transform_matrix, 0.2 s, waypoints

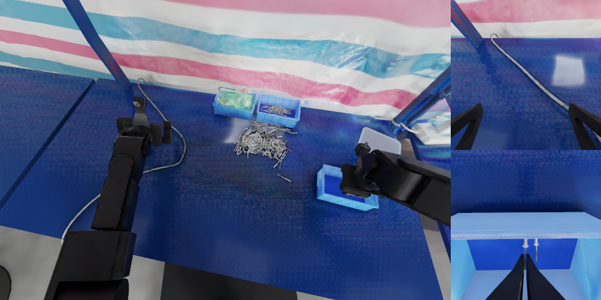R 407 -331 27, 0 -1 -100, -28 -96 0, 3. L 616 252 77, 85 5 -52, -1 -99 -13, 99. Base. Camera 221 23 584, 50 -1 -86, -1 -100 1
right matrix: 0.959 -0.283 0.005 0.407 -0.283 -0.959 -0.006 -0.331 0.006 0.004 -1.000 0.027; gripper: 0.003
left matrix: 0.520 -0.013 0.854 0.616 -0.114 -0.992 0.054 0.252 0.846 -0.125 -0.518 0.077; gripper: 0.099
base: 0.000 0.000 0.000

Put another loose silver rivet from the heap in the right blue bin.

right matrix: 0.959 -0.285 0.002 0.406 -0.285 -0.959 -0.006 -0.330 0.003 0.005 -1.000 0.024; gripper: 0.000
left matrix: 0.520 -0.013 0.854 0.616 -0.114 -0.992 0.054 0.252 0.847 -0.125 -0.517 0.077
base: 0.000 0.000 0.001
